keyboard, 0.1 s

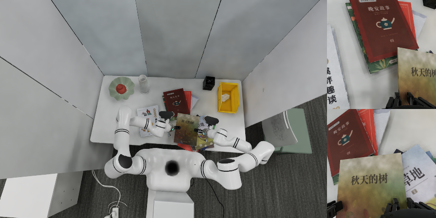R 255 1236 226, -21 94 26, 95 26 -18, 21. L 99 1229 250, 35 92 19, 93 -33 -13, 15. Camera 1310, 0 95 30, 100 0 0

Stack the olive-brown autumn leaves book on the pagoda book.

R> a23 w8 q1 x2 L> a23 f1 w5 q2 x2
